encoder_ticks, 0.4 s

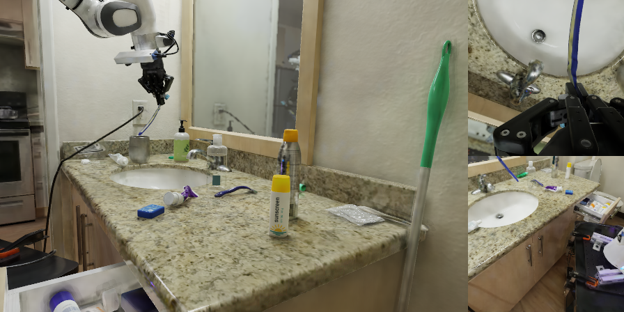R joints 31 2 -51 -117 10 137 -27, 605 -190 253, 34 -1 -94, 0 100 -1, 7. Camera -278 -844 235, 91 39 -15, 40 -92 3
2406,2070,1470,712,2163,3605,1742,7

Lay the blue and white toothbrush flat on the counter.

2370,2058,1441,700,2130,3518,1706,0
